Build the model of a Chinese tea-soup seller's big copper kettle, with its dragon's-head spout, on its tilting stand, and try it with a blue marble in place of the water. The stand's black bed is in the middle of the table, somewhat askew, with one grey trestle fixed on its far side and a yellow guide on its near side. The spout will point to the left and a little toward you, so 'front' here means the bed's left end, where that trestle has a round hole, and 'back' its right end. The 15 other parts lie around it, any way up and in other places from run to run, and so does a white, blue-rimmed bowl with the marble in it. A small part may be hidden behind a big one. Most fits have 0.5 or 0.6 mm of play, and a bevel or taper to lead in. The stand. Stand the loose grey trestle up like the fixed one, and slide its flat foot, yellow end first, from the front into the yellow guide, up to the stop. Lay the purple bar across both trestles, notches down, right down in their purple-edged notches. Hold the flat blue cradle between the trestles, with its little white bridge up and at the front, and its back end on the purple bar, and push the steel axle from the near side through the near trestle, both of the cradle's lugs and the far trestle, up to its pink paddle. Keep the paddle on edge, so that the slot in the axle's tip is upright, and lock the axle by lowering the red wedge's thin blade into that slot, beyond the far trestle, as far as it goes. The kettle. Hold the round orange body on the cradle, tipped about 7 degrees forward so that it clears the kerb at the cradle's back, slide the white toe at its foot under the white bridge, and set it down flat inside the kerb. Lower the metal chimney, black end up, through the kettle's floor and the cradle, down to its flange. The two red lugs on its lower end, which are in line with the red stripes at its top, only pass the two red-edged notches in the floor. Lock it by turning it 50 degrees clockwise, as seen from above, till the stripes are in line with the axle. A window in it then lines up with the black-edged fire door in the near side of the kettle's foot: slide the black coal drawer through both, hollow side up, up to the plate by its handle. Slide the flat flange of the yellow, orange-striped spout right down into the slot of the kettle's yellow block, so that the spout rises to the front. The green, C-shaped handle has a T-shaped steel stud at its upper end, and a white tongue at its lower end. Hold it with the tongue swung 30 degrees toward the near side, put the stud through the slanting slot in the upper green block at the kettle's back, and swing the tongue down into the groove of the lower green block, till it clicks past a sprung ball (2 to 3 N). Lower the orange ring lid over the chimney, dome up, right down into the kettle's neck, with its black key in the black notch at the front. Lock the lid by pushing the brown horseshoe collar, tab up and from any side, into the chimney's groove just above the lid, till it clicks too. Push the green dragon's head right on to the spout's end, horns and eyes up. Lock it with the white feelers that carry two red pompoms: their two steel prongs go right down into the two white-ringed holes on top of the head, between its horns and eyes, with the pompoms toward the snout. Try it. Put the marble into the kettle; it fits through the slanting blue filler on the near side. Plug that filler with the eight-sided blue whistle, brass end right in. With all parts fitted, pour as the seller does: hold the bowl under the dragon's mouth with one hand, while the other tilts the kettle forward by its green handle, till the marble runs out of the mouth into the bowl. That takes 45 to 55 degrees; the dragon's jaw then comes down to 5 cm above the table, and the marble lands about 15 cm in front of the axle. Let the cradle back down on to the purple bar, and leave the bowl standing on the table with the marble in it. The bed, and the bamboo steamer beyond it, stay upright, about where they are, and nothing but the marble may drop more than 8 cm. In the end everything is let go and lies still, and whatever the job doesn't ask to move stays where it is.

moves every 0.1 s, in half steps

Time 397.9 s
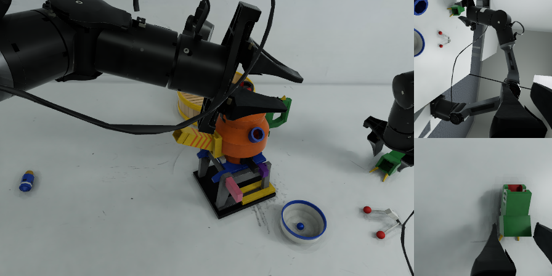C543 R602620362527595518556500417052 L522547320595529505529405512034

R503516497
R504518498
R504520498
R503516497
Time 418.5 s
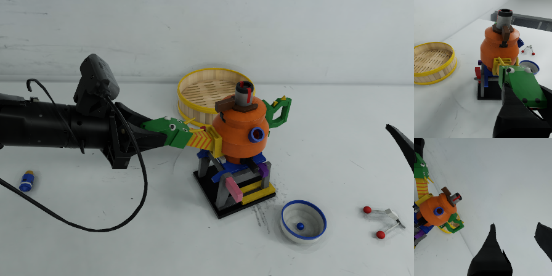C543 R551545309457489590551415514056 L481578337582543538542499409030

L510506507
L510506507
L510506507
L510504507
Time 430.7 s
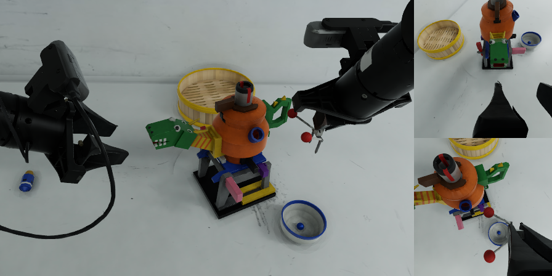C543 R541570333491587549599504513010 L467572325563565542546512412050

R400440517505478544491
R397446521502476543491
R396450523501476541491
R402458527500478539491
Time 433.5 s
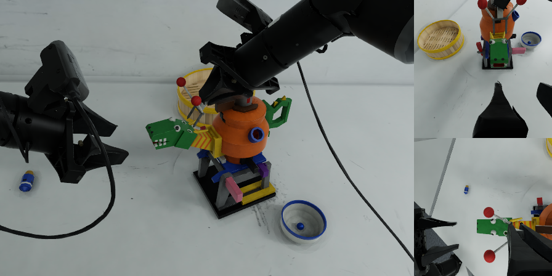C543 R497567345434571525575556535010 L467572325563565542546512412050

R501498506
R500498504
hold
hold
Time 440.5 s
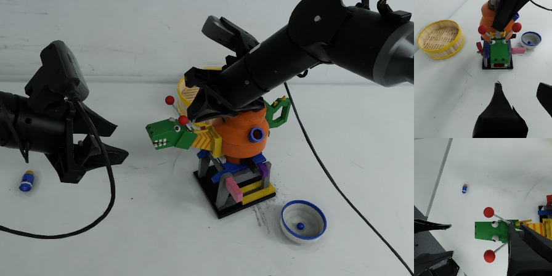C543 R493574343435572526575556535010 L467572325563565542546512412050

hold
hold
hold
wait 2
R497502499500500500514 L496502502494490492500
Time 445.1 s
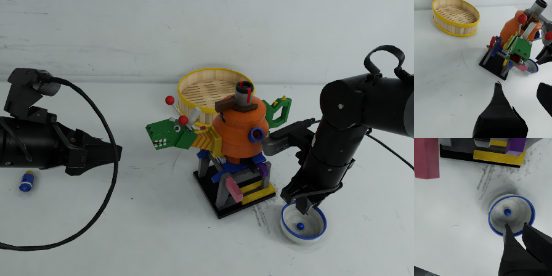C543 R542610324498600501585501553020 L463576326566557549573469439050

R513512499496500495500
R511510499
R511510499
R511510499
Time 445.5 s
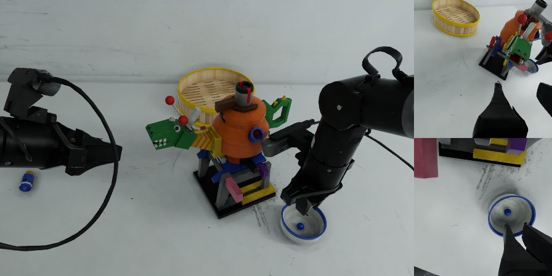C543 R542611324498600501585501553020 L463576326566557549573469439050

R511508499
R509504500
R506502499
hold
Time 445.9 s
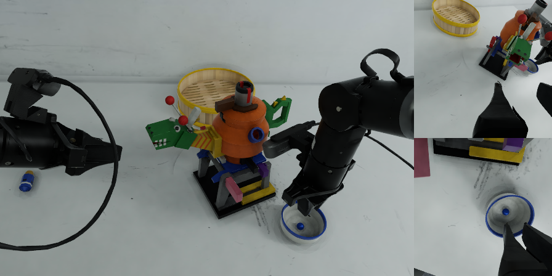C543 R543612324499600500585500553020 L463576326566557549573469439050

hold
hold
R502524499
R504546498
R504544498
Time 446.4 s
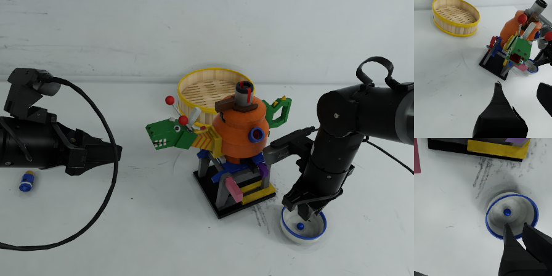C543 R544615323500600499585501553020 L463576326566557549573469439050

R503542501
R500538504
R500538504
R499530503
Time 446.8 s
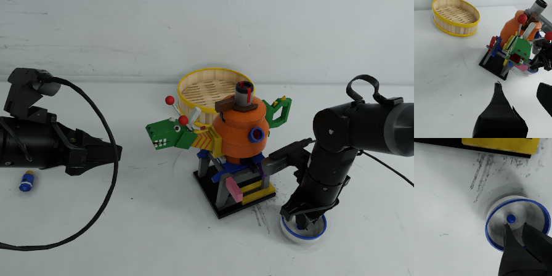C543 R544622323500600499585501553020 L463576326566557549573469439050

R499524503
R497520503
R497520503
R499520503
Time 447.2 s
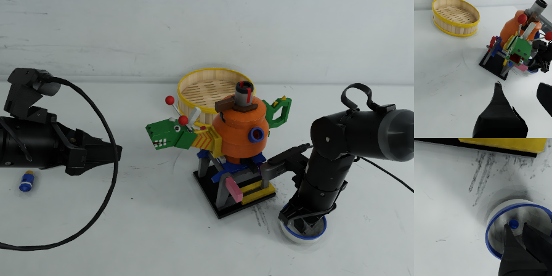C543 R544625323500600499585501553020 L463576326566557549573469439050

R499516503
R499514503
R499514503
R498512501
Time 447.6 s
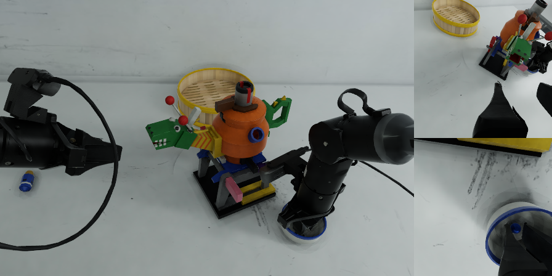C543 R544627324500600499585501553020 L463576326566557549573469439050

R500508500
R500504500
hold
hold
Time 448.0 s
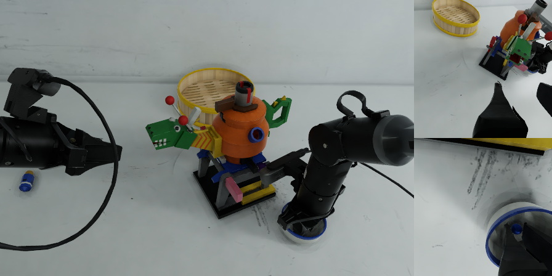C543 R544628323500600499585501553020 L463576326566557549573469439050

hold
hold
hold
hold
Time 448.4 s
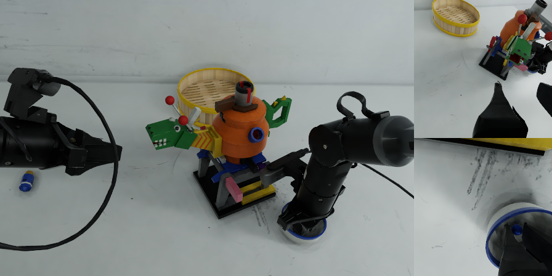C543 R544628323500600499585500553020 L463576326566557549573469439050

R499500503502500499489
R499500503502500499489
R498500501500500500495
hold
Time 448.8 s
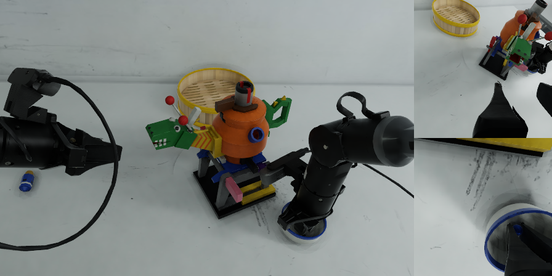C543 R545628324500600500585500553013 L463576326566557549573469439050

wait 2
R499474498500500500505
R499450498
R498428501
R498414501
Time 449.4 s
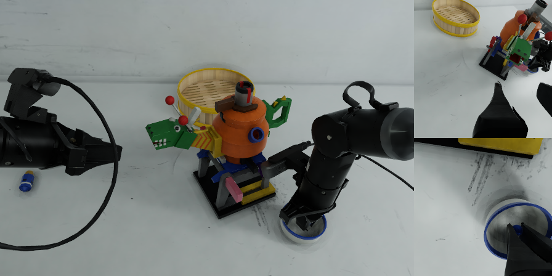C543 R545622324500600500585500553013 L463576326566557549573469439050

R500436500
R499462498
R499482498
R500486500
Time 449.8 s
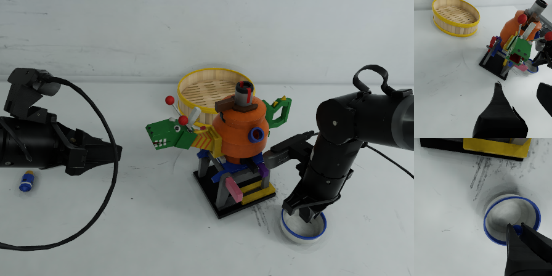C543 R545618324500600500585500553013 L463576326566557549573469439050

R498486501
R498486501
R498488501
R500492500
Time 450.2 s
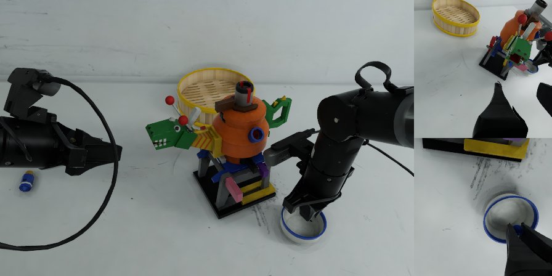C543 R545616324500600500585500553013 L463576326566557549573469439050

hold
hold
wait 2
R507476501512502503500
R512452501524502504500
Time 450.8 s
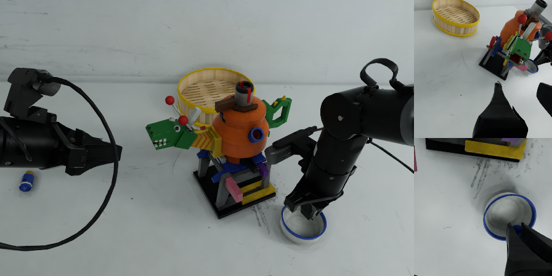C543 R545613324499600503585499553013 L463576326566557549573469439050

R494430516535500508500
R475420536540500510500
R455414547541500512500
R443410553542500514500
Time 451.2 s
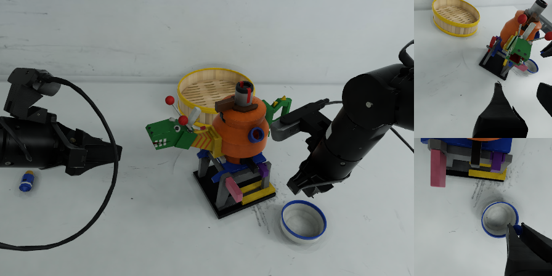C543 R541600328494597523585493552013 L463576326566557549573469439050

R436404551543500518500
R432400549544500519500
R430402543541500523500
R425404539540500526500
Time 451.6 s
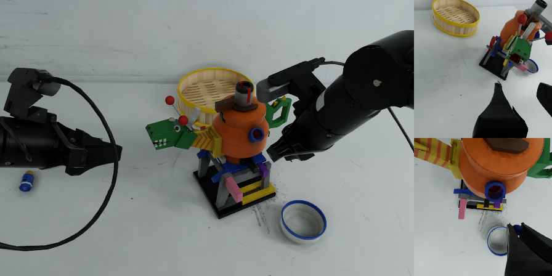C543 R531585335484589543586491550013 L463576326566557549573469439050

R441436529531500521500
R456464520525500515500
R469484514518500510500
R476494511513500509500
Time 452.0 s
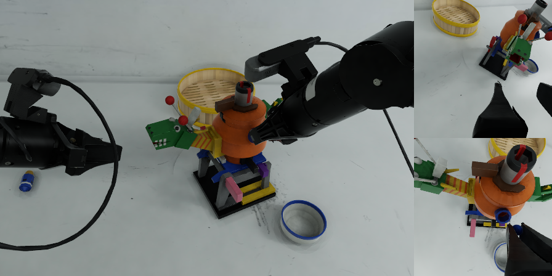C543 R524578337478581554587492548013 L463576326566557549573469439050

R477498508512498508500
R477498508512498508500
R481498506510498507500
R487498506507498506500
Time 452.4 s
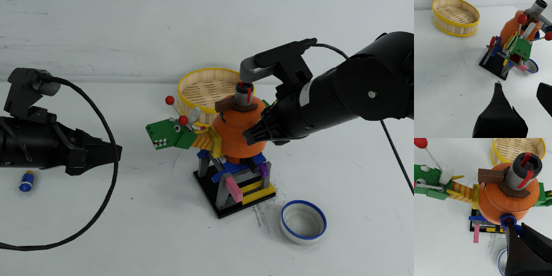C543 R522578338475579557588493548013 L463576326566557549573469439050

R491498504506498504500
R493498503
R493498503
R495498502
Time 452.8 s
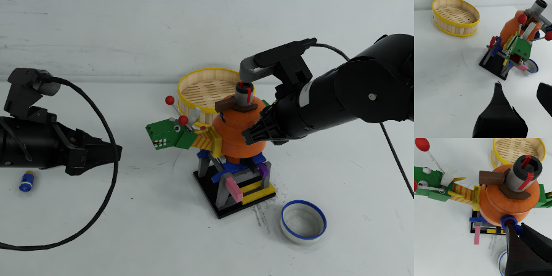C543 R521578338474577558587493548013 L463576326566557549573469439050

R495500502
hold
hold
hold
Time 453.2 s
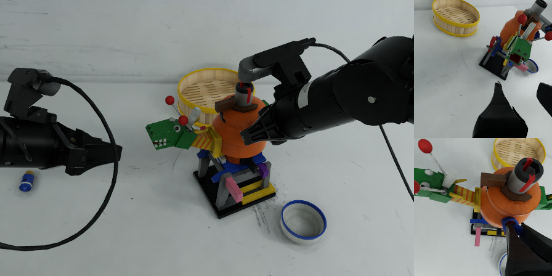C543 R520578339473577559587493548013 L463576326566557549573469439050

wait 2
R499506503
R499510507
R498514510
R498516510
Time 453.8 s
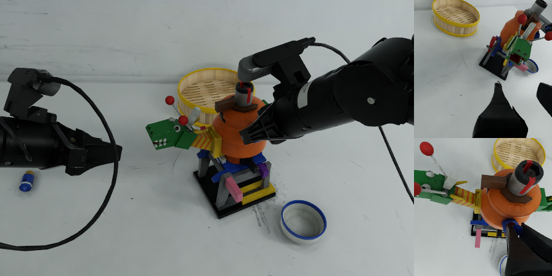C543 R520578339473576559587493549013 L463576326566557549573469439050

R500518509
R500522509
R500518509
R501516506
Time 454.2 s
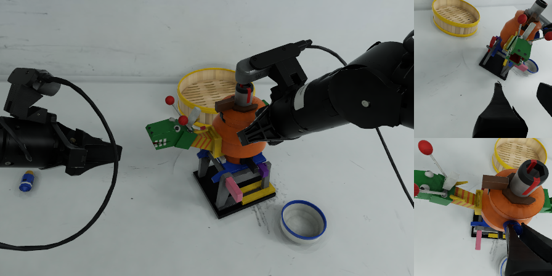C543 R519579340472576559587493549013 L463576326566557549573469439050

R502514505
R502512504
R502512504
R502512504
R502510504
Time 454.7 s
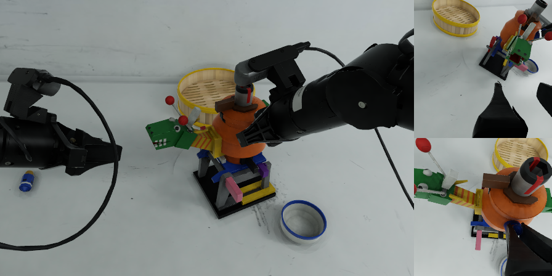C543 R519580340473576559587493549013 L463576326566557549573469439050

R501506502
hold
hold
hold
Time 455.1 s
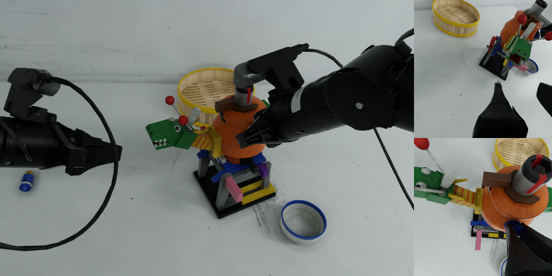C543 R519581340473577558587493549013 L463576326566557549573469439050

R501500502500502500514 L478520510494488505500
R501500502500502500507 L456540520488478512500
L456540520486478513500
L447550520485476516500
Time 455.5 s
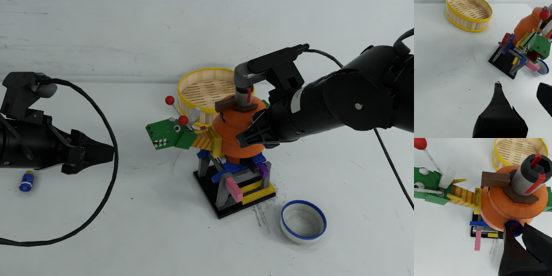C543 R519581340474577559587493548020 L458580329559562552579469448050

L439556521484472518500
L447548518487476515500
L441552516488474517487
L434556515486472517487
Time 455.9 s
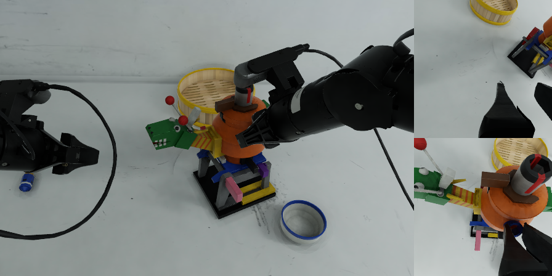C543 R519581340474577559587493548020 L449586332546569556588472462041

L439552510488476517494
R503490492 L434554510488474517500
R505482487 L430556510490472518500
R508480483 L435552508490474518500
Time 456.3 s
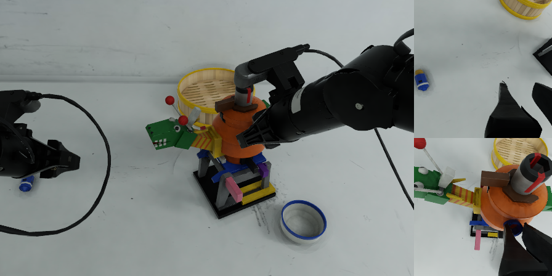C543 R520581340474577558587493548020 L439593335531575558595478477038

R513466474 L431554507493472519500
R515454467 L426554507494472520500
R515454465 L430550506496474520500
R537470470499504498500 L427548505498474519500
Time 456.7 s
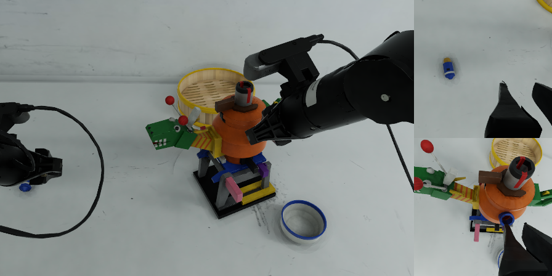C543 R522575336475577559588493547020 L428600337515579560599487493038

R562486476498508496500 L425546504500474520500
R578500478497512497500 L425546504500476520500
R588510475496516495500 L425546504505476520500
R588514471496516495500 L426546505507478521500
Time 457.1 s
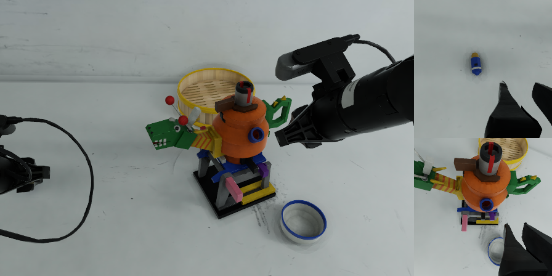C543 R534575333480577560591492541020 L416607338498579562600497507038

R585512470496516495500 L427544505509478520500
R577512471496514495500 L443536506511484515500
R566510472496512495500 L460528505512490512500
R554510473497510497500 L473522504510494508500
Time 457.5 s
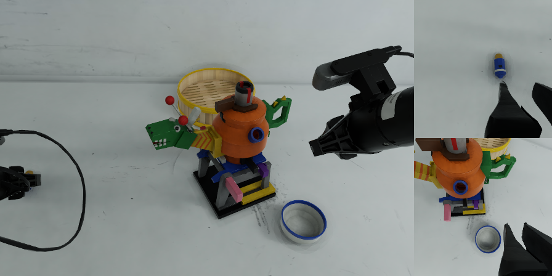C543 R546577330486579560594491533020 L407612339485574565598504518038

R544508476497508497500 L480520500509498505500
R536508477499506498500 L485516500508500503500
R530506480499504498500 L490514498506500504500
R525504482499504498500 L493512499
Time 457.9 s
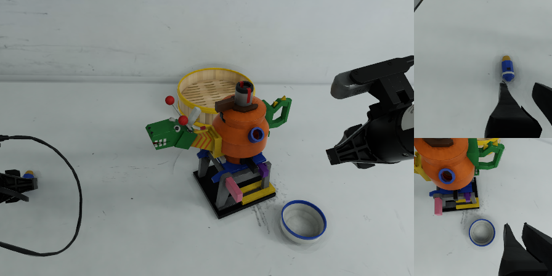C543 R551578327490580560595490530020 L404614340483571568598505520038

R517500490 L496514502509502500500
R509498491 L499518503512502497500
R507498492 L504520505515504495500
R506498493 L509518505515506495500
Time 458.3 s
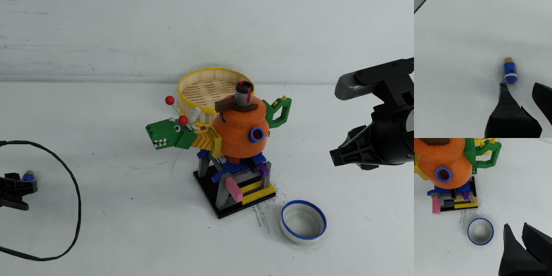C543 R552578327490579560595490529020 L403616341484567573598502521038

R506500493 L507512501512504497500
R506498493 L506508499505504498500
R505500496 L505506498
R503500497 L505506496
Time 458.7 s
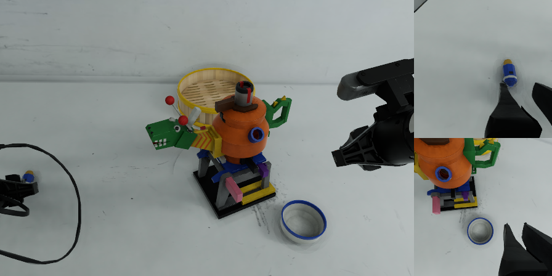C543 R552578326490579560595490529020 L403617342485564575598499520038

L506506495
L505504496
L505506496
L503504497
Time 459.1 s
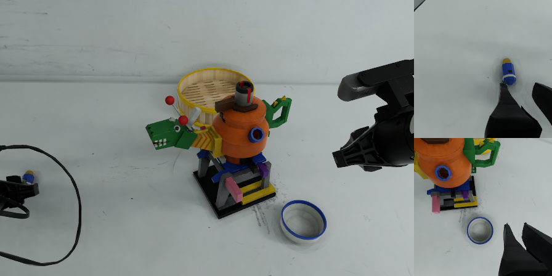C543 R552578326490579560595490529020 L404617341486564575598500519038

hold
hold
hold
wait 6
L499514516
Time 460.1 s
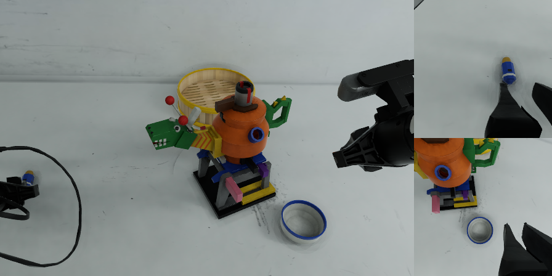C543 R552578326490579560595490529020 L404618341486565575598499519038

L498526529
L496526539
L492516541
L495508537
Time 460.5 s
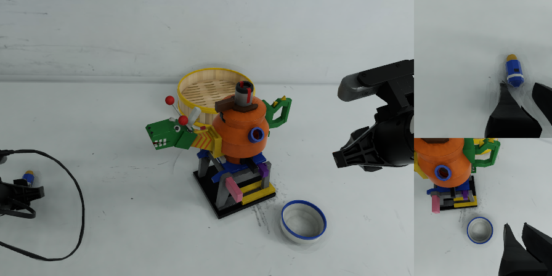C543 R552578326490579560595490529020 L403624345486566574598499519038

L498506534
L498504529
L499502527
L499498522
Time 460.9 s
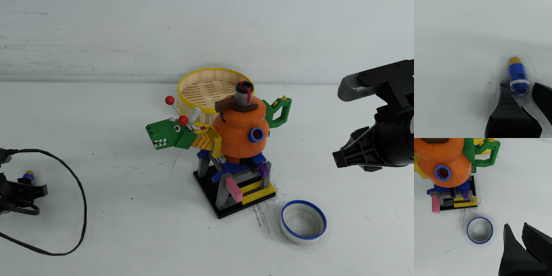C543 R552578326490579560595490529020 L402626348486566574598499519038

L499498522
L498498525
L500498524
L500496520
